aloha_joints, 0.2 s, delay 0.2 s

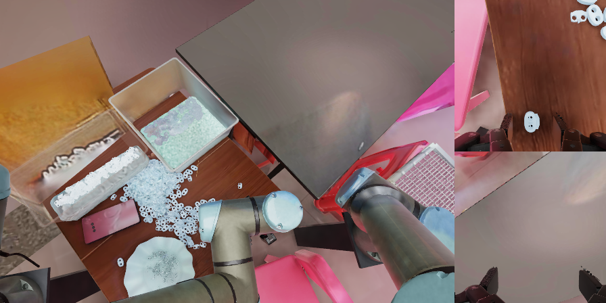R joints 44 -126 110 -96 -71 -40, 375 -570 468, 47 -1 -88, 3 100 0, 88. L joints -3 -54 96 -133 -90 -24, 102 -143 24, 0 1 -100, 93 37 0, 47. Camera 81 3 793, 31 -13 -94, -17 -98 8
[-0.045, -0.941, 1.683, -2.323, -1.579, -0.417, 0.54, 0.764, -2.199, 1.923, -1.671, -1.240, -0.695, 1.00]

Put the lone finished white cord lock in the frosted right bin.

[-0.044, -0.934, 1.689, -2.339, -1.581, -0.445, 0.32, 0.764, -2.199, 1.923, -1.671, -1.240, -0.695, 1.00]
